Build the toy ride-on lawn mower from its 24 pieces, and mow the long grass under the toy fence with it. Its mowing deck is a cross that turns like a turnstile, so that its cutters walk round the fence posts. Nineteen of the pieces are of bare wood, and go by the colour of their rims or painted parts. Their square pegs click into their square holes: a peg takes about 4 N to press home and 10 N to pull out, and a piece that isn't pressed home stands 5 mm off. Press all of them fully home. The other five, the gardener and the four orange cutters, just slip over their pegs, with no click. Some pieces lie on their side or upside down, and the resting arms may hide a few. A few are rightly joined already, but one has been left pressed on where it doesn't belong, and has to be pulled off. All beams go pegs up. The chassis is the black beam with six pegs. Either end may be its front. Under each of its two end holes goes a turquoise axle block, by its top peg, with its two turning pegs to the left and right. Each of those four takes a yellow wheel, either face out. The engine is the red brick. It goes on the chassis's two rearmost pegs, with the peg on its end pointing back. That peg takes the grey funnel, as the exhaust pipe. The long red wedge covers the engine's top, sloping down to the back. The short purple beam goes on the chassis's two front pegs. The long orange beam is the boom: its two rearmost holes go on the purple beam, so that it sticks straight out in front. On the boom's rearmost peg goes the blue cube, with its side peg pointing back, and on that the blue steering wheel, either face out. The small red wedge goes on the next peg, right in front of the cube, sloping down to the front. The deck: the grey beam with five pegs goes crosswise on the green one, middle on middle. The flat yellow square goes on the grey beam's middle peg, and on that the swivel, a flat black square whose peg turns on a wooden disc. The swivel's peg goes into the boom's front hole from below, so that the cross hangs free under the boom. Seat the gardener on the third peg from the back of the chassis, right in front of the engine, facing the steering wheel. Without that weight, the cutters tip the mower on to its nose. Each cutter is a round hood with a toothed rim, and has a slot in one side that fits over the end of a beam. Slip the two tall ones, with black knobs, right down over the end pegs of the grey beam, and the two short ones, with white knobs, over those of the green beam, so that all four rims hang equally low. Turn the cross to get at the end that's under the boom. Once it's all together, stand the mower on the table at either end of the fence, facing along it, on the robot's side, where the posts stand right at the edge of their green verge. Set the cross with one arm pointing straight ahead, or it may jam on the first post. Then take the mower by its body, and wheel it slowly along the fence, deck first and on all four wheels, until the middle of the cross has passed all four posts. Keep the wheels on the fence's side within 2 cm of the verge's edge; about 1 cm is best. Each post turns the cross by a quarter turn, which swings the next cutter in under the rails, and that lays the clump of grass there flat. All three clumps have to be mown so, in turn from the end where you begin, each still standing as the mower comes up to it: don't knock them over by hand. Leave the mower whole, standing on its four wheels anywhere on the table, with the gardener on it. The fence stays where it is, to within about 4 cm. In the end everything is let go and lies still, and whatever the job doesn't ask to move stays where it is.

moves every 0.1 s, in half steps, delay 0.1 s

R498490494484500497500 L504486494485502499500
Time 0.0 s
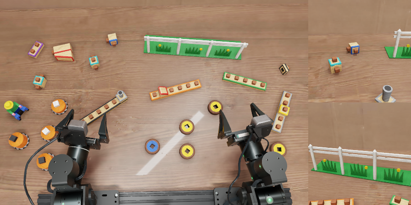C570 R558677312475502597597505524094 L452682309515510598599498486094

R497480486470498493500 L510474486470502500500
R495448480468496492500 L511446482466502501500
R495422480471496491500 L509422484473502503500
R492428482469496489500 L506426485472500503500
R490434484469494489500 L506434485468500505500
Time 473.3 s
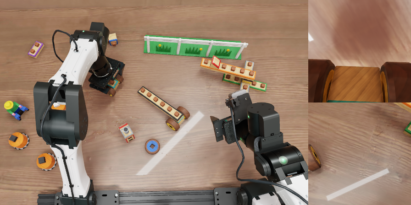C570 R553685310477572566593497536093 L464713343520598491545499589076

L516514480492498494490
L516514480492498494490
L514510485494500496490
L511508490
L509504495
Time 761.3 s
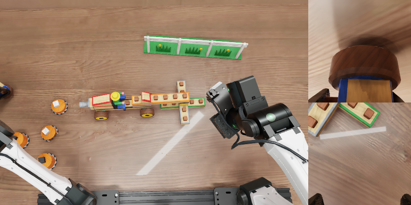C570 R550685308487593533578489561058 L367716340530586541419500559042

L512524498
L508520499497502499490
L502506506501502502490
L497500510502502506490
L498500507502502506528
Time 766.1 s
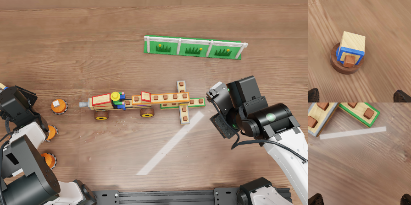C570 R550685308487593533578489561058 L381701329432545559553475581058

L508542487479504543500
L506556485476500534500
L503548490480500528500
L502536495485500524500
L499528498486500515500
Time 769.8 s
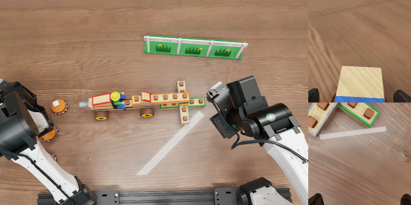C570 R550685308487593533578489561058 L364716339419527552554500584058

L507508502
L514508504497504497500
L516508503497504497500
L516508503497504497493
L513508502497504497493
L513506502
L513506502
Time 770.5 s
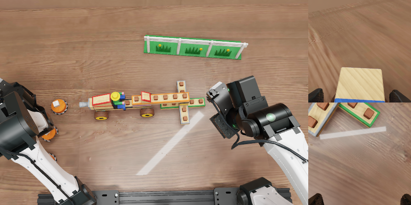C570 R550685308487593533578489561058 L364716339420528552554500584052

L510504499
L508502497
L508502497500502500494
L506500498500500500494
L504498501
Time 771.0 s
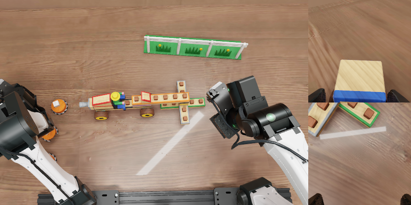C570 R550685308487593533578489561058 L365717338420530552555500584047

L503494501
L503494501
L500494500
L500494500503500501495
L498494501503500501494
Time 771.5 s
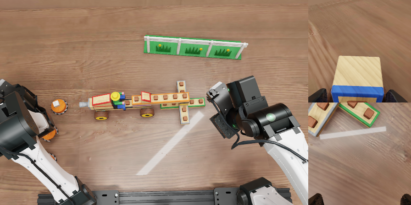C570 R550685308487593533578489561058 L366717338420530553555500583044

L498494501
L498496501
L498496501
L498496501
L498496501500500500460
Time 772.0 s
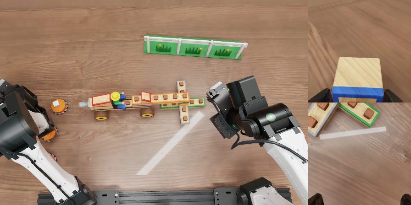C570 R550685308487593533578489561058 L366717338420529553555500583041

L498498501500500500460
L498498501500500500470
L498498501500500500470
L498498501500500500470
hold
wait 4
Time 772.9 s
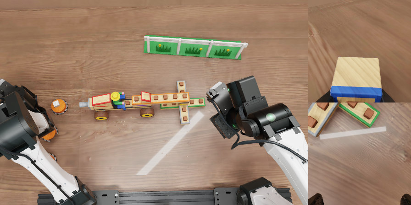C570 R550685308487593533578489561058 L366717338420529553555500583031

hold
L500484500
L502468499
L496444501
L492432501501500504490
L496426499485502501490
L499420498472506499490
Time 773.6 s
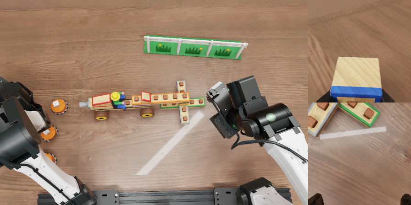C570 R550685308487593533578489561058 L366709338422535552556503583031

L496380506469508502490
L488344515472512505490
L487330517473514507490
L486332515472514505490
L499352517470518504490
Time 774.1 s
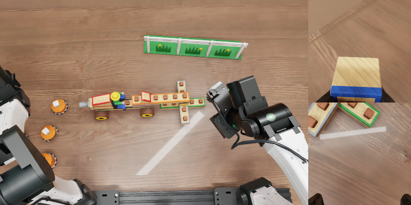C570 R550685308487593533578489561058 L368685336428554544563523574031

L512364523470522504490
L537402530472528503490
L558434535474532505490
L553466533482528504490
L557478531484528503490
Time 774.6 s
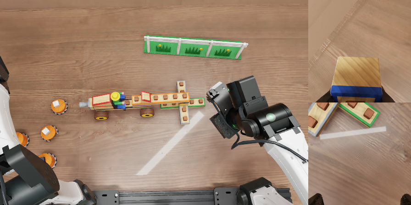C570 R550685308487593533578489561058 L376668339437565542575536556031

L564482527482530502490
L562480526486526503490
L566476526489528504490
L572478524486530503490
L561480524488528502490
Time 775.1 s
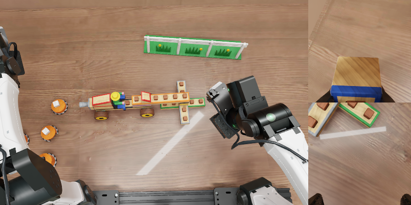C570 R550685308487593533578489561058 L390669341446573542584541536031

L563478525489530504490
L572482520484532503490
L563482519487528505490
L563480519489528504490
L568482515487530505490
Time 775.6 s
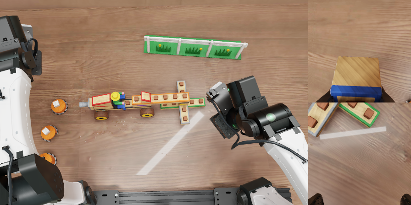C570 R550685308487593533578489561058 L404668342455579542589543513031

L560484515489526504490
L565486516489530504490
L570488512484532503490
L559490512487528505490
L562492515487530505490
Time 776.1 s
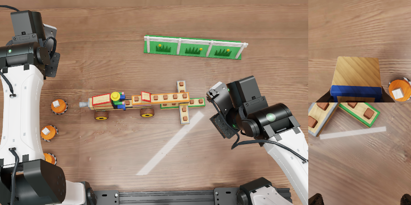C570 R550685308487593533578489561058 L418667342463584541589544490031

L569498510482532504490
L557500512486528503490
L562506515484530503490
L570512508479534505490
L559512512482528504490
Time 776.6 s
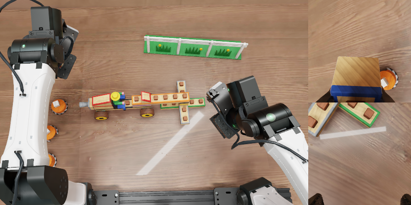C570 R550685308487593533578489561058 L431665340470587538584543467031

L561512511483530506490
L568512507479534505490
L556512510483528506490
L560512509483530506490
L568514502479534507490
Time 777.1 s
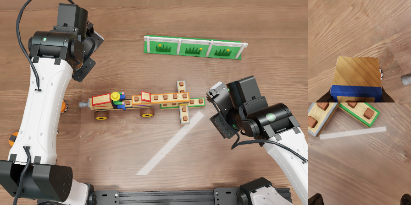C570 R550685308487593533578489561058 L443665338475591533575540447031

L557514506483528506490
L559514505483530506490
L565514499479532507490
L585514494477542508490
L589514493477544508490
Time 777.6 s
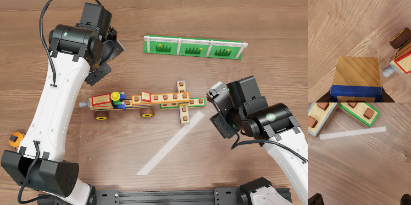C570 R550685308487593533578489561058 L457665334478594527559535427031

L589514489482546508490
L588514487485546507490
L565516493489534506490
L564520491489536506490
L571524486485540507490
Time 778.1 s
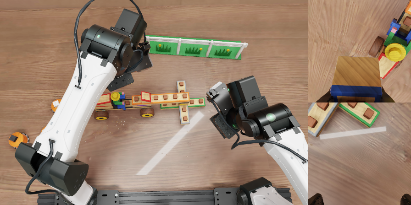C570 R550685308487593533578489561058 L472664330482595526536531412031

L557524489487532506490
L549546494480530509490
L539562495477528512490
L535562497477524512490
L524568496475518513490
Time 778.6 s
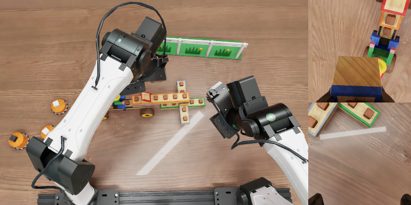C570 R550685308487593533578489561058 L481669327483596521516524404031

L512570498475514515490
L508572497475510515490
L507566496477510514490
L507560496479506512490
L507554496480506511490
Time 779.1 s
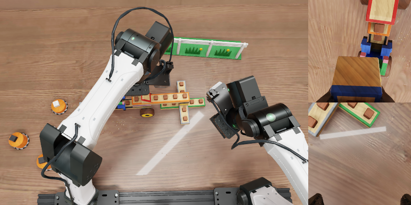C570 R550685308487593533578489561058 L482676327479597514510516402031

L504554494482504510490
L504552494482504510490
L504550494484504510490
L505552496482502510490
L505548496484502510490
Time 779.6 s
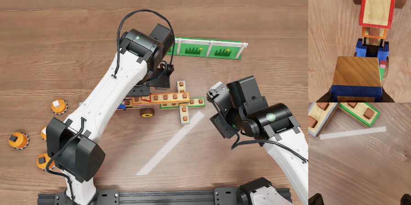C570 R550685308487593533578489561058 L482680327476597510509512401031

L505544496485502507490
L505536496489502506490
L505532496489502506490
L505532496489502506490
L505532496489502506490
L505532496489502506490
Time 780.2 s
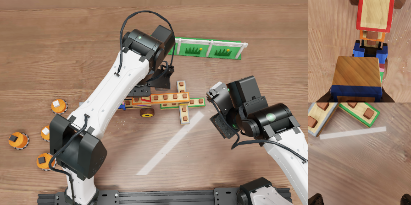C570 R550685308487593533578489561058 L482682327475597507509510401031

L505528496491502505490
L502516495494502502490
L501506497
hold
hold
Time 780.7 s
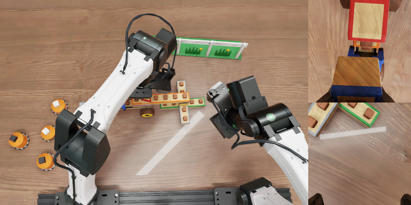C570 R550685308487593533578489561058 L483685326474596504508506400031

hold
L502506499
L503512497
L504514494501502497490
L505510496
hold
L502490499
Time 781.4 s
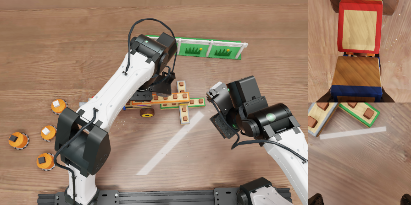C570 R550685308487593533578489561058 L483689325473596502507504400031

L503486501505500496490
L503486501505500496490
L501486502
L501486502
L500488500
L500492500
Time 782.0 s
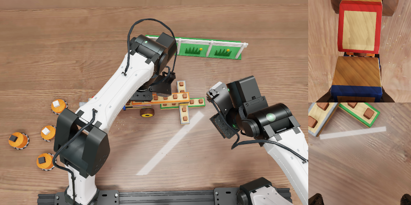C570 R550685308487593533578489561058 L483688325474597503507505400031

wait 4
L499502503
L498502507
L498502505
L498502505
L498502505
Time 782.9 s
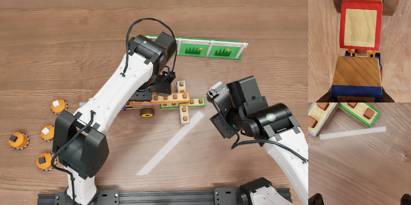C570 R550685308487593533578489561058 L483687325475597504506506400031

L498502505
L498502505
L498502505
L499502504
L499502504
L501502504
L501502504
L501502504
L501502504
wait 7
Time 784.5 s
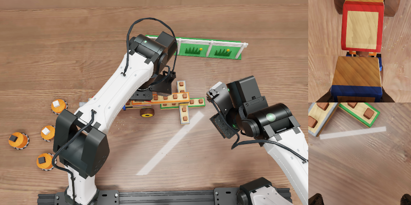C570 R550685308487593533578489561058 L483687326475597504506506400031

L500504500498498501490
L500510500497498503490
L499514498
L499516498495498504490
L497516497495498504490
L499520496493500504490
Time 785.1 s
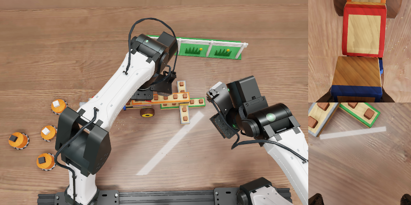C570 R550685308487593533578489561058 L484689326474596502506504400031

L499522496493500504490
L499518496493498504490
L499512496
L499506498
hold
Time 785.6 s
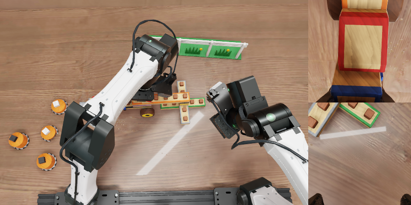C570 R550685308487593533578489561058 L484693326471596499506501400031

hold
hold
L499496496501500497490
L498494494
L498494494
L497494492
L497494492
L497494492
L497494492
L497494492
L497494492
L497494492
L496494495
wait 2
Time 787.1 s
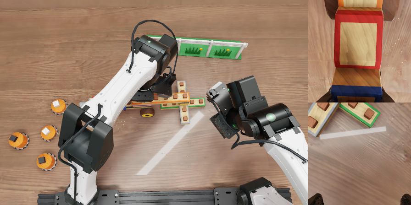C570 R550685308487593533578489561058 L484692326473596499506501400031

hold
hold
L499502503
L499504504
L497504503
L497504503
L499504503
L499504503
L499504503
L499504503
L498504501
L498504501
L498502501
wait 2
L499506503499498503490
L501510502
L501514502497498503490
L500518500495498504490
L500522500495498504490
L501526502493498504490
L500528500491498505490
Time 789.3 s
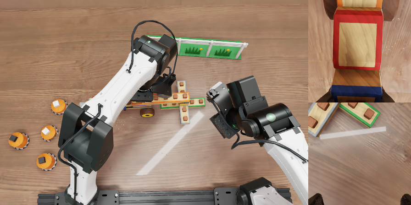C570 R550685308487593533578489561058 L483693326472596499506500400031

L500528500491498505490
L504528501496498501490
L508530499499498498490
L508534493496498499490
L507536489492498501490
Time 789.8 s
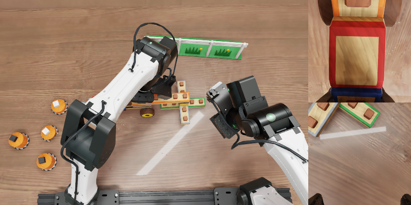C570 R550685308487593533578489561058 L484696326471596497506499400031

L508542487490498501490
L509552482485496501490
L509552482485496501490
L509550484485498501490
L509550484484498501490
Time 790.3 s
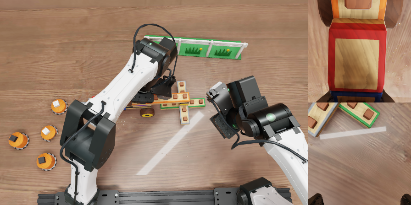C570 R550685308487593533578489561058 L484696326472596498507499400031

L508538487488498502490
L506526492492498503490
L504518494496498501490
L503508497499498503490
L503508497
L504508499
L506510498
L506510498
L506510498
L505510496
L504508499
L504508499
L502508499
L503508501
L498504501
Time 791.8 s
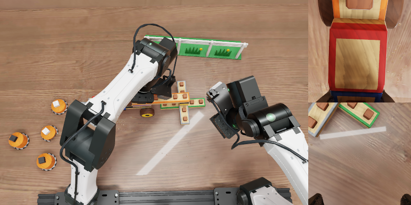C570 R550685308487593533578489561058 L483696326472596497507500400031

L494500502500500500490
L497500503500500500528
L498500501500500500528
L500500500500500500522
hold
hold
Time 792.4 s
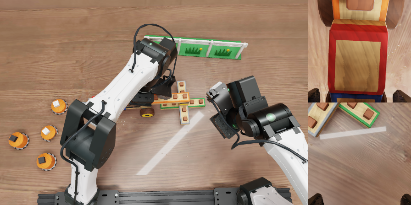C570 R550685308487593533578489561058 L483697326471596497508499400058

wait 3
L507486502502504499500
L516474505504504499500
L522450507512504492500
L527428510519504487500
L506416506512502485500
L487402506507502483500
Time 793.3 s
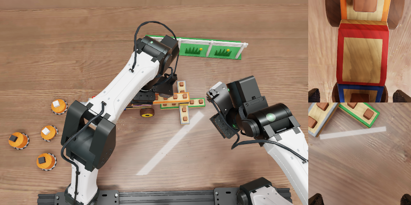C570 R550685308487593533578489561058 L485692326472596499507501400058

L458416514506498479500
L435438520505492477500
L419452517501490478500
L448462507502496482500
L450468502502498482487
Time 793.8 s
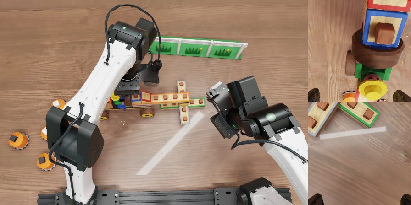C570 R550685308487593533578489561058 L472684330481598497515500401058

L442472498502496480487
L424476500502492480493
L444478498501494485500
L448480497503496484500
L443482494504494482500
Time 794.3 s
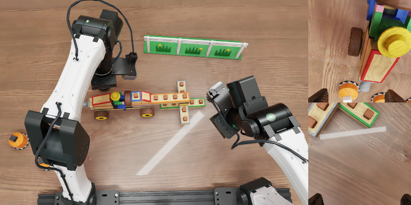C570 R550685308487593533578489561058 L460683331488599493522496402045

L425480496504490480500
L447478495506494485500
L451478493506496485500
L444478490505494484500
L427478489504490480500
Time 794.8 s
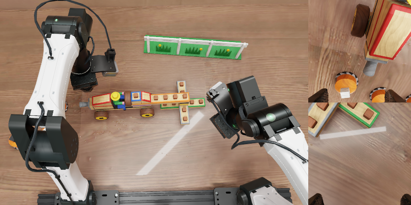C570 R550685308487593533578489561058 L445684331497600491530493405045

L447478493505494484500
L453476491509496484500
L446476491511496483500
L431476490513492483500
L449476492513494487500
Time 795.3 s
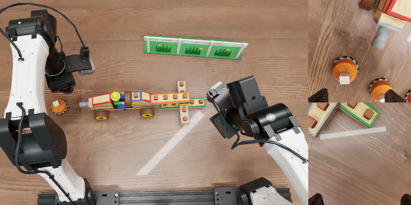C570 R550685308487593533578489561058 L430684329506600492539490408045

L453478493514496487500
L446478491516494486500
L430478488516492484500
L451478491515496489500
L460498499519502487500
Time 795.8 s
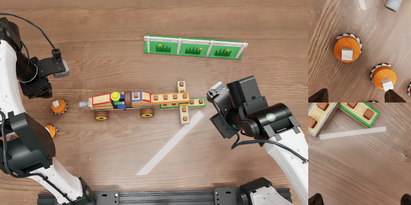C570 R550685308487593533578489561058 L416684325513599496546490412045

L460518501521504487500
L456530490518504483500
L474520486512504485500
L494520496513508487500
L507528502511510490500
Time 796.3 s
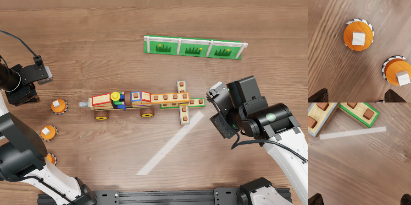C570 R550685308487593533578489561058 L408689324518598504546495411045

L510530499509510490500
L508522497510508492500
L506512498510506492500
L508504499509506495500
L509502501507504496500
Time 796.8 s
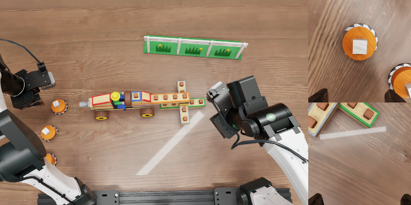C570 R550685308487593533578489561058 L408697324521597506542496409045

L511502502507504496500
L511504502507502496500
L514504504507504496500
L513500502507504496500
L511494502505502496500
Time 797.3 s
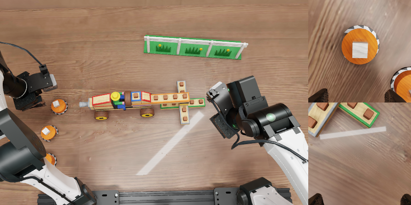C570 R550685308487593533578489561058 L409700324522597506541497409045

L510490503505502496500
L510488503505502496500
L508490504506502498500
L508490504508502497500
L507490502506502498500
L507488502
